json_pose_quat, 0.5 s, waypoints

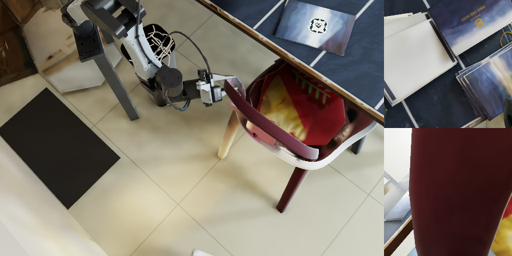R 365 -598 31, 99 -13 -8, -15 -79 -60, 29. L 285 277 302, 48 2 -88, -1 -100 -2, 98. Camera 174 -1089 949, 4 40 -92, 94 -32 -10
{"right": {"position": [0.365, -0.598, 0.031], "rotation": [0.173, -0.680, 0.277, -0.657], "gripper": 0.029}, "left": {"position": [0.285, 0.277, 0.302], "rotation": [0.010, -0.969, 0.008, -0.245], "gripper": 0.098}}

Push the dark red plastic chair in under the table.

{"right": {"position": [0.457, -0.575, 0.005], "rotation": [0.223, -0.696, 0.282, -0.622], "gripper": 0.023}, "left": {"position": [0.284, 0.277, 0.302]}}
